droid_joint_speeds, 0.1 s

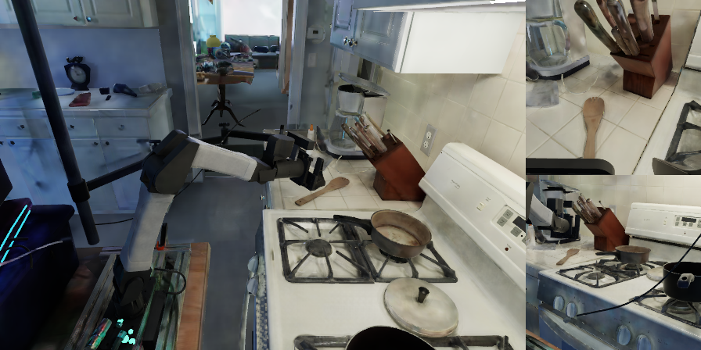R joints 33 116 86 16 1 1, 503 332 125, 82 53 -24, 54 -84 -1, 74. Camera 300 -488 602, 4 87 -49, 100 -4 1

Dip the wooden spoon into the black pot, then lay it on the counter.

[0.13, 0.14, -0.04, 0.29, 0.02, 0.00, 0.00]
